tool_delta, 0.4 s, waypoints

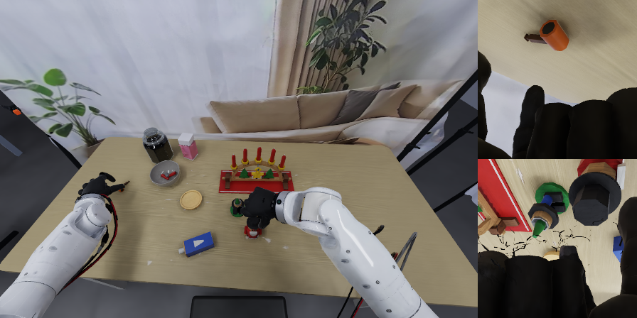R 48 564 266, -19 97 -17, 67 0 -74, 49, tips -1 -115 210, 12 -171 201, -4 -128 129, 4 -129 100, 23 -132 101. L -528 640 443, 40 62 67, -86 -1 51, 40, tips -22 134 198, -9 180 191, -21 138 96, -6 135 87, 11 128 81. Camera 708, -1 74 68, 100 1 0

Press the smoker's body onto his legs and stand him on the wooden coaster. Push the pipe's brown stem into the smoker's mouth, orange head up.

R499499499500500500498t500500500i500500500 L508515508498501498504t500500500i500500500l500500500
